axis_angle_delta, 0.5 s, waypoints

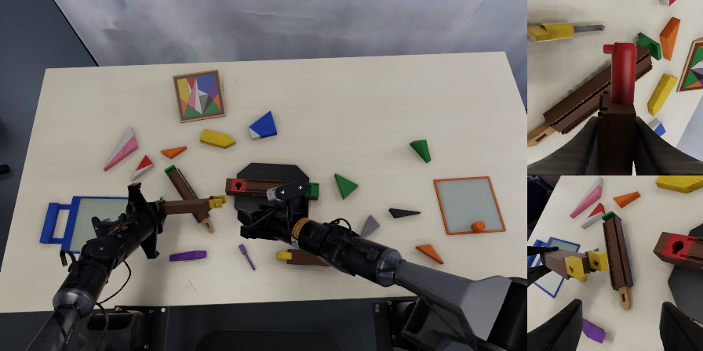R 218 29 173, 46 67 -59, 34 -74 -57, 51. L 250 242 116, 61 -22 -76, 79 13 60, 19. Camera 7 6 907, 37 0 -93, -3 -100 -1

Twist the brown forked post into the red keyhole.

right position: -1.4 5.9 -1.9; rotation: 0.76 0.36 0.54 11.3; gripper: 5.2
left position: -3.7 -6.9 -1.7; rotation: -0.80 0.53 0.27 34.9; gripper: 0.0
